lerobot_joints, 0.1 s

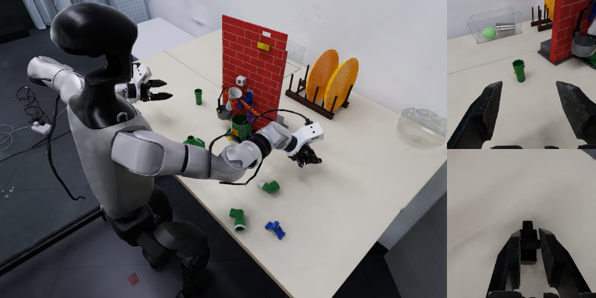R joints -65 -38 47 48 93 19 -49, 456 -260 51, 64 -45 -62, -57 -82 1, 18. L joints 41 85 2 -30 -57 -22 17, 261 231 120, 95 -19 -25, -23 -96 -14, 59. Camera -118 -534 683, 44 54 -72, 77 -64 0
{"right_j1.pos": -64.9, "right_j2.pos": -38.1, "right_j3.pos": 47.1, "right_j4.pos": 47.6, "right_j5.pos": 93.1, "right_j6.pos": 18.6, "right_j7.pos": -49.3, "right_grip.pos": 21, "left_j1.pos": 40.6, "left_j2.pos": 84.8, "left_j3.pos": 1.7, "left_j4.pos": -30.0, "left_j5.pos": -57.3, "left_j6.pos": -22.2, "left_j7.pos": 16.7, "left_grip.pos": 70}

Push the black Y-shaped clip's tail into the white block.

{"right_j1.pos": -57.0, "right_j2.pos": -51.5, "right_j3.pos": 49.5, "right_j4.pos": 33.3, "right_j5.pos": 89.5, "right_j6.pos": 19.6, "right_j7.pos": -40.2, "right_grip.pos": 0, "left_j1.pos": 40.6, "left_j2.pos": 84.8, "left_j3.pos": 1.7, "left_j4.pos": -30.0, "left_j5.pos": -57.3, "left_j6.pos": -22.2, "left_j7.pos": 16.7, "left_grip.pos": 70}
